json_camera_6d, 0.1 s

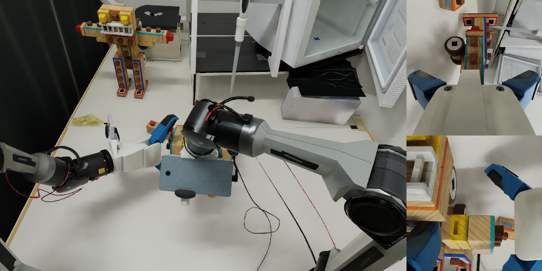R 0 50 726, 0 29 96, -100 -9 3, 29. L -72 23 778, 76 -25 60, 10 -87 -48, 29. Camera 705, 5 -66 -75
{"right": {"position": [0.000, 0.050, 0.726], "rotation": [-0.099, 0.953, -0.286, -0.995, -0.093, 0.032], "gripper": 0.029}, "left": {"position": [-0.072, 0.023, 0.778], "rotation": [-0.644, -0.422, 0.638, 0.097, -0.872, -0.479], "gripper": 0.029}}

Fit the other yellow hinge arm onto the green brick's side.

{"right": {"position": [-0.003, 0.050, 0.726], "rotation": [-0.096, 0.955, -0.279, -0.995, -0.094, 0.020], "gripper": 0.000}, "left": {"position": [-0.070, 0.025, 0.778], "rotation": [-0.641, -0.420, 0.642, 0.099, -0.875, -0.474], "gripper": 0.000}}
